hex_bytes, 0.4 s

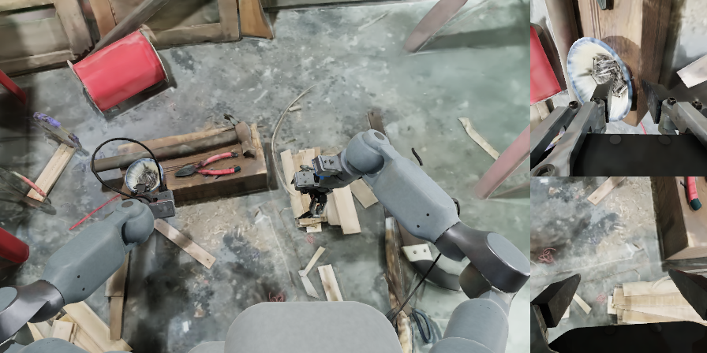R 90 1244 431, -50 86 -9, -18 0 98, 101. L -323 1313 484, -11 82 56, 15 57 -80, 34. Camera 1441, 1 93 37, 100 -1 0

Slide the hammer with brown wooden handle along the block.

80080080080080080000A7FB80051380A7F68046FE
